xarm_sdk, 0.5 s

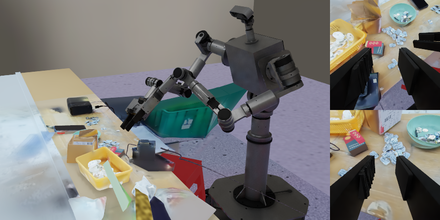R 618 -85 80, 72 32 -62, 33 -94 -9, 31. L 598 71 188, 57 -33 -75, -51 -86 0, 38. Camera 1035 1682 831, -32 -88 -34, -94 34 0
right.set_servo_cartesian([617.9, -84.8, 79.9, -171.6, -51.0, 13.0])
right.set_gripper_position(366)
left.set_servo_cartesian([597.6, 71.5, 188.2, 180.0, -41.1, -30.4])
left.set_gripper_position(445)

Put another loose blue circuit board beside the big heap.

right.set_servo_cartesian([604.0, 11.4, 66.5, -161.1, -58.0, -0.5])
right.set_gripper_position(352)
left.set_servo_cartesian([520.9, 177.0, 215.5, 180.1, -36.2, -26.3])
left.set_gripper_position(439)
